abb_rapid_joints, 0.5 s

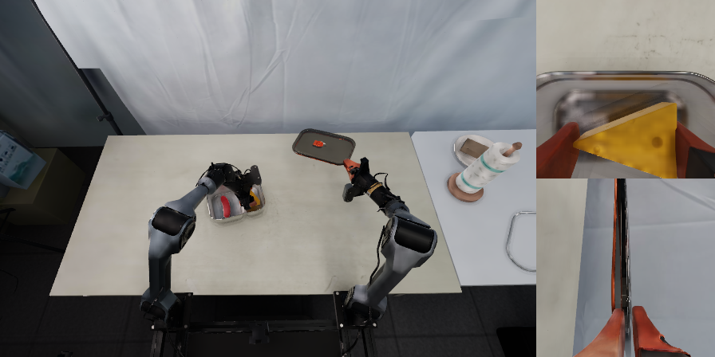R joints -23 110 -50 -63 -60 -56, 460 -307 180, 87 46 -18, 17 7 98, 6. L joints -25 123 -89 -26 50 66, 399 45 53, 8 -37 -92, -97 -26 2, 64. Camera -89 -26 1020, 50 0 -86, -1 -100 -1
T_ROB_R: MoveAbsJ [-22.7,109.8,-49.9,-63.0,-59.7,-55.9], vmax, fine, tool0;
T_ROB_R: g_MoveTo 6.3;
T_ROB_L: MoveAbsJ [-24.9,123.1,-88.6,-25.8,49.7,66.4], vmax, fine, tool0;
T_ROB_L: g_MoveTo 64.0;

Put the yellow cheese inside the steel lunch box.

T_ROB_R: g_MoveTo 0.0;
T_ROB_L: MoveAbsJ [-25.1,125.2,-86.9,-27.4,46.0,68.7], vmax, fine, tool0;
T_ROB_L: g_MoveTo 77.3;
